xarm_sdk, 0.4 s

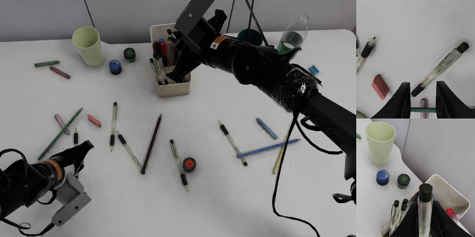R 439 -12 264, 63 56 -54, 75 -63 22, 8. L 232 230 78, 40 -10 -91, -54 78 -32, 21. Camera 18 0 838, 39 -2 -92, -4 -100 0
right.set_servo_cartesian([439.5, -12.2, 264.4, 157.3, -54.3, 68.7])
right.set_gripper_position(71)
left.set_servo_cartesian([232.1, 230.3, 77.9, -160.6, 15.0, -140.0])
left.set_gripper_position(179)

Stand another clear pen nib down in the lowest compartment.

right.set_servo_cartesian([450.3, 3.1, 273.7, 166.1, -61.5, 56.5])
right.set_gripper_position(0)
left.set_servo_cartesian([219.0, 241.3, 64.9, -169.0, 18.9, -158.7])
left.set_gripper_position(177)
